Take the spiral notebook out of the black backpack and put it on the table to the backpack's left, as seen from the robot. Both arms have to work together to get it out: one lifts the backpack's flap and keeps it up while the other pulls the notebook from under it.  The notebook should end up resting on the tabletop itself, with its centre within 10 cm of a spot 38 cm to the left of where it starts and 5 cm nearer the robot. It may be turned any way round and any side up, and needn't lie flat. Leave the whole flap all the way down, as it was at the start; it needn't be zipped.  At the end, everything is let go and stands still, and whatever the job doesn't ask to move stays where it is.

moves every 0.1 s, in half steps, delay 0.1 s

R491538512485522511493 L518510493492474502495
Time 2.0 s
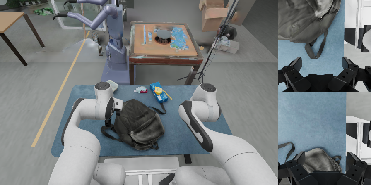C552 R585706356501600502498502400085e582623237 L458711355499600498499498400085e457624239

R485574525473546522493 L539520488484448501495
R478610537458566534487 L557530481476426503491
R479632551450574537493 L567536480470416502500
R482640563446578539487 L567540482466412502492
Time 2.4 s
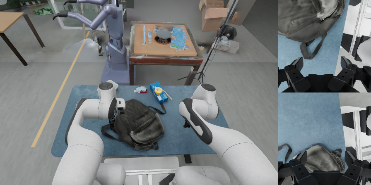C552 R581714357489599493478490403075e583620246 L463712352499600493524493403078e459623240

R484642567444580539493 L567538486466412500495
R482640567444580539486 L567538486466410500491
R482636565446580537493 L567536486466410500495
R482634565446580537486 L567534484466410500491
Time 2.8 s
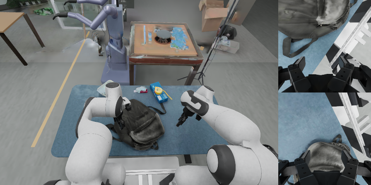C552 R577733363462590477449459424061e585616275 L473718349504598480563482425069e463620248

R482632563448578537493 L569534484466410500495
R482632561448578537487 L569532484466410498491
R481630559446578537493 L569532482466410498495
R487592543460554528494 L569532482466410500491
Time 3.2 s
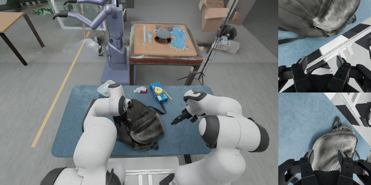C552 R573752371437574478436434461047e588621302 L483723347516594471590474464060e465618255

R494556530475530517500 L569534480466410500495
R499520520487514509500 L567538476466410500491
R495494518494508506500 L567542476468410500495
R495486514496506504500 L563546478470410502491
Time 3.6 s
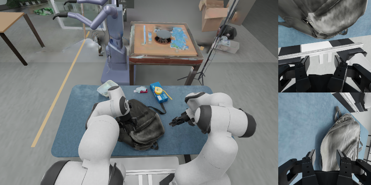C552 R573763374428566479437425480044e591628316 L494726345530589466595472512051e466617258

R495488510496506504500 L563546478472410504495
R496492504496506504500 L561546477472410504491
R496494502496506504500 L561544477472410504495
R496494502498506504500 L539534482480436503495
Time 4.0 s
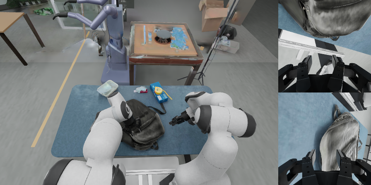C552 R573762375427566479437425481044e591628316 L504731343544585470580479556042e467617258

R496494502498504504500 L519522485490460503500
R496494502498504504500 L505510490498480502500
R496494502498504504500 L502502494502488502500
R496494502498504504500 L502500494502492500500
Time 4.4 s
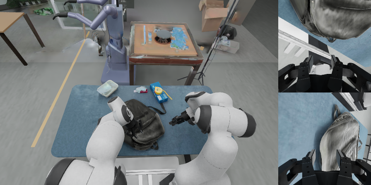C552 R573762375427566480437425481044e591628316 L508735341548583472568484572040e468618258

R496494502498504504500 L502500494502492500500
R498494502498504504500 L502500492502494500500
R500496502 L500500492502494500500
L500502492502494500500
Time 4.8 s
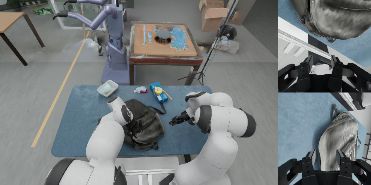C552 R572761375426565480438424482044e591628316 L508735342548583472568484572040e468618258

L500502492502494500500
L500502492502494500500
L500502492502494500500
L500502492502494500500
L500500494502494502500
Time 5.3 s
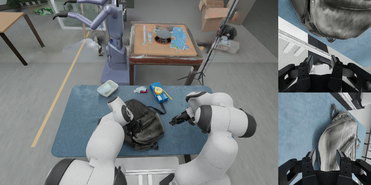C552 R572761376426564480438423483044e591628316 L508735341549583473567484572040e468618258

L500500494
L500498496
hold
hold
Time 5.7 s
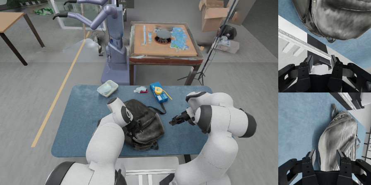C552 R572761376426564480438423483044e591628316 L507735341549583474566484574040e468618256

L504502498
L504502498
L504502498
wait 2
R484526497497500510500
R466550494495500520500
R464558492493498522500
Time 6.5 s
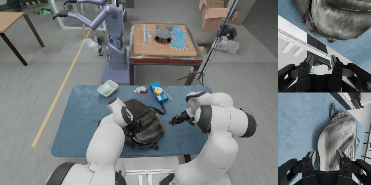C552 R571761376424563481439422484044e591629317 L508735341549583474566484574040e469618256

R459576490495496526500
R456584491494496530500
R468566496499496524500
R468550496501496516500
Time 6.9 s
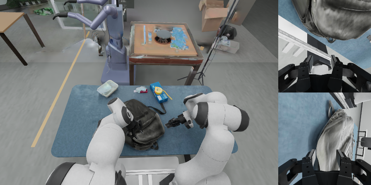C552 R564770374417552478449415489044e593636326 L508735341549584474566484574040e469618255

R466534496503496510500
R462512496504496508500
R460498494504496506500
R472480494501496510500
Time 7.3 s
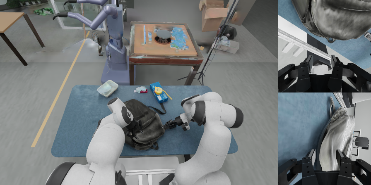C552 R558775373414546477455411491044e594641331 L508735341549584474566484574040e469618255

R484466493497496514500
R498462494485494517491
R506462498475492517491
R514470501463488514487
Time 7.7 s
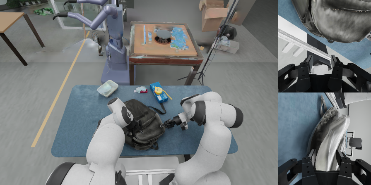C552 R554770373411538474462408493039e594642332 L508735341549584474566484574040e469618255

R518482497455484511495
R512486499452488505493
R504484500450492499500
R498478500450498493494
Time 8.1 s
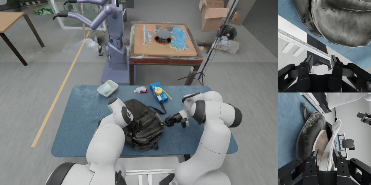C552 R554763374409525466469406513029e596645334 L508735341549584474566484574040e469618255

R494468498449500489500
R490464501451500481500
R486464505453500477500
R479462509456500471500
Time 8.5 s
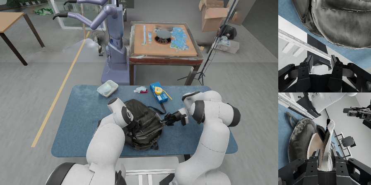C552 R553758376409519462467413537024e596647336 L508735341549584474566484574040e469618255

R477458513458500470500
R475458515458500466500
R477458517458502466500
R477462521460504464500
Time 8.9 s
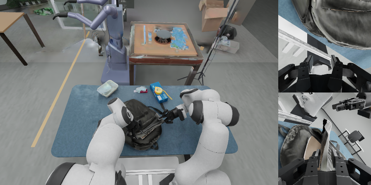C552 R549753379411521459457430556024e593645335 L508735341549584474566484574040e469618255

R477466523460504466500
R475472525460504464500
R472476526460506464500
R472482528462504464495
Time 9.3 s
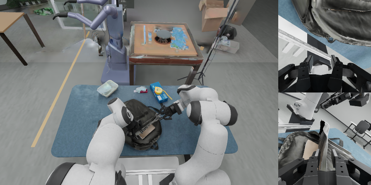C552 R545748384414526456449451571024e589643333 L508735341549584474566484574040e469618255

R472486530462504462495
R472490532462504462495
R472494532462502462500
R483502521474500470481
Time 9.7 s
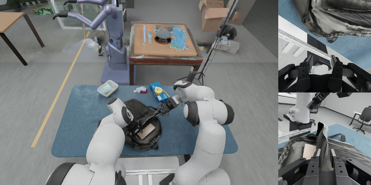C552 R539745389417531453446476580019e586643334 L508735341549584474566484574040e469618255

R495508510485498481481
R506516500493496490482
R512518495496496492489
R512518495498496494490
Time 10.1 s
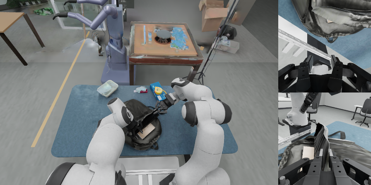C552 R536743392419533452445487583010e584643334 L508735341549584474566484574040e469618255

R512518495498496494490
R512518495498496494491
R512518495498496494491
R512518495498496494491
R512518495498496494491
R510508497498496494491
R508496498500496494491
R504486506500496494491e480496497
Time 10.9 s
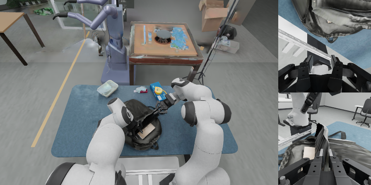C552 R537744391419532451445487583009e583643334 L508735341549584474566484574040e469618255

R499476512500496494491e478496495
R497474516
R489474519
R487478519
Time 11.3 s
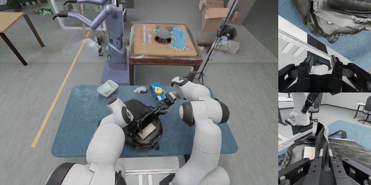C552 R537742392421535450443490582009e581643334 L508735341549584474566484574040e469618255

R487480519
R489484515
R489486511e486502501
R491488510e486500499
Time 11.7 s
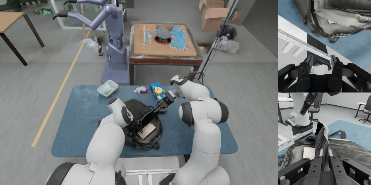C552 R537741394421535449443490582009e580644334 L508735341549584474566484574040e469618255

R491490510
R492488508
R492488508
R492486508
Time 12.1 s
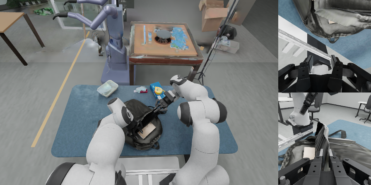C552 R537741394422536449442491581009e579644335 L508735341549584474566484574040e469618255

R492486508504502504491
R492486508504502504491
R492486508504502504491
R492486508504502504491 L502528508512494503500
R492486508504502504491 L505558516524486505500
R492488508 L505564514526486505500
R492490506 L503578510528486508493
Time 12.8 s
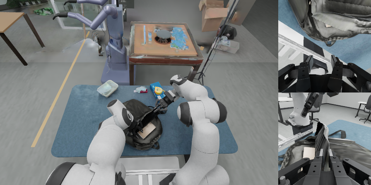C552 R537741394422535449443491581009e579644335 L509738343550585482561480576040e468618255

R494492504 L503584514529486510493
R494494502 L503572516525490509493
R494496500 L507582516525490509500
R494496500 L515592521527488510500
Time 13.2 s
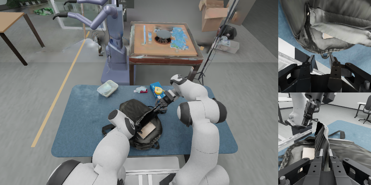C552 R536740395421535449443490582009e579644335 L508748345547588502554470578033e469618255

R494496500 L515584519522492507500
R494496500 L517598513518492509494
R494496500 L523604519520490509494
R496496500 L529584524516492507494e514506701
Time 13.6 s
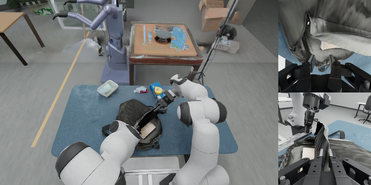C552 R536740395421535449443490582009e579644335 L507758348543588520548458577030e469617266

R496496500 L534584528512494503500e504516709
R496498498 L536584530510496501500e492528706
R496498498 L534584534508498496500e487534690
R498498498 L528580540506498492500e484538671
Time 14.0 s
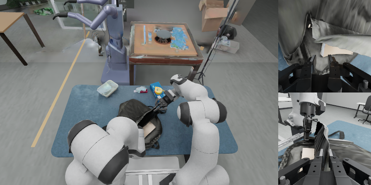C552 R536740395421535450443490582009e579644335 L509766349541586532545451574026e470617285

R498498498 L528566544504500492500
R498498496 L530552544500500492500
R498498496 L532534538
R498498496 L536522536
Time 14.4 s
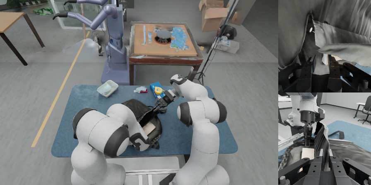C552 R536740395421535450443490582009e579644335 L510774351541584534544449574026e469620300

R498498496 L534514532502504494500
R498498496 L530510530504504494500
R498498496 L527504526506504492500
R498498496 L527500524511506489500
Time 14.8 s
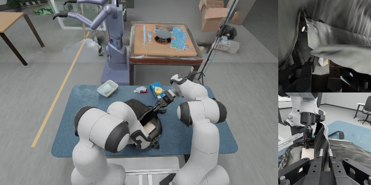C552 R536740395421535450443489582009e579644335 L512774353542584535543448573026e469621303

R500500496 L525494523515508485500
R500500496 L519488519521510481500
R500500496 L511484515525510477500
R500500496 L503476512529512476500
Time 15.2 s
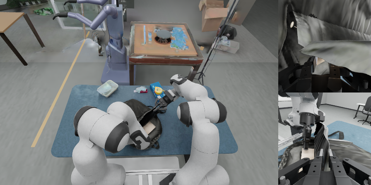C552 R536739395421535450443489582009e578644335 L515773355548579538541441570026e468621302

R500500496 L505474516529512476500
R500500496 L509472521529512478500
R500500496 L513476523525510481500
R500500496 L517482523519510485500
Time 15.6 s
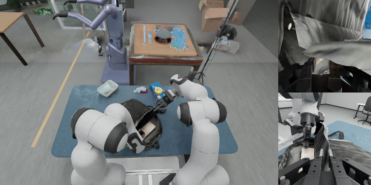C552 R536739395421535450443489582009e578644335 L516771356557568546536429561026e467620301

R500500496 L515488519513510491500
R500500496 L511492517508508494500
L509494515506508494473
L509494515506506494473
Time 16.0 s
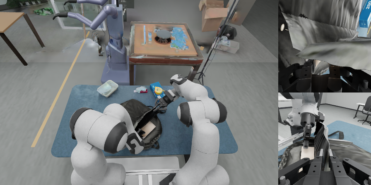C552 R536739395421535450443489582009e578644334 L517770357559565548535426557026e467620301

L509494515506506494474
L507494514506506494489
L503498510502504496494
L503500510502504496494
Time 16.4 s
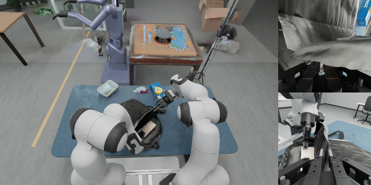C552 R536740395421535450444489582009e578643334 L518769357560564548535424555006e467620301

L502500508502504496494
L502500508
L502500508
L502500508
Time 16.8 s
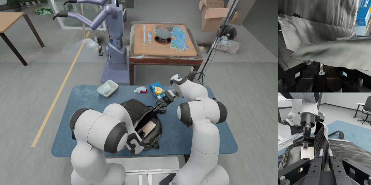C552 R536739395421535450444489582009e578643334 L518769357560563548536424555006e467620301

L502500508
L502500508
L504500508
L504502504
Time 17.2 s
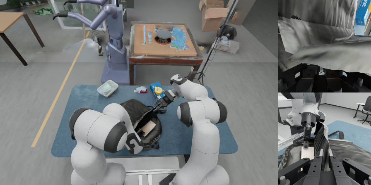C552 R536739395421535450444489582009e578643334 L517769358561562548536423553005e466620301

L506504504
L506504502
L506504502
L506504502
L506504502
L506504502
L506504502
L506504502
L506504502
L506504502
